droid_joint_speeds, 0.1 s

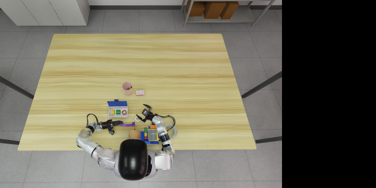R joints -16 -19 17 -1 -2 18 38, 332 -26 83, 59 71 -39, -80 56 -21, 84. L joints -54 65 -101 25 53 -30 63, 242 111 81, 24 -95 -21, -1 -22 98, 12. Camera 14 -26 1101, 40 0 -92, 0 -100 0

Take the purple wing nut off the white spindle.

[-0.28, -0.38, 0.14, -0.22, -0.08, 0.07, 0.47, 0.00, -0.38, 0.48, -0.12, -0.01, 0.30, -0.34, -0.20, 0.94]
